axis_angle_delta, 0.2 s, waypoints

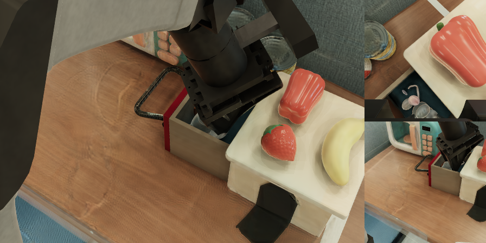R 352 -24 71, 29 -28 -92, -64 -77 4, 30. Camera 28 -185 597, 47 31 -83, 55 -84 0

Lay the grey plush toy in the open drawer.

position: 0.8 0.1 0.1; rotation: 0.07 -0.10 0.99 12.4; gripper: 0.0
